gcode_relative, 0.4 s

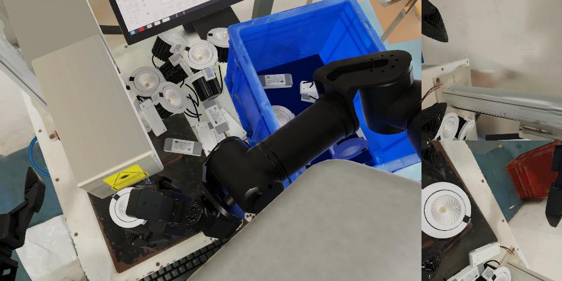R 319 158 63, 47 58 -67, 80 -60 4, 92. L 481 339 151, 93 -25 -28, -25 -97 2, 92. Camera 157 41 817, 28 -14 -95, -44 -90 0

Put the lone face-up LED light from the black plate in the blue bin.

T1 G91 G1 X3.3 Y3.7 Z-2.6 A0.0 B0.0 C0.0 S92.4
